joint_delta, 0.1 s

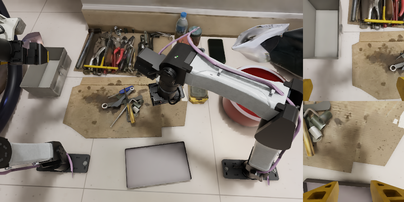R joints 60 110 108 -79 4 45, 203 -25 175, 14 9 -99, 26 -96 -5, 36. L joints 14 77 98 -84 7 11, 273 407 304, 47 -1 -88, 2 -100 2, 94. Camera -83 -6 722, 46 4 -89, 4 -100 -2

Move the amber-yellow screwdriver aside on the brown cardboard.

R529584592473481521499
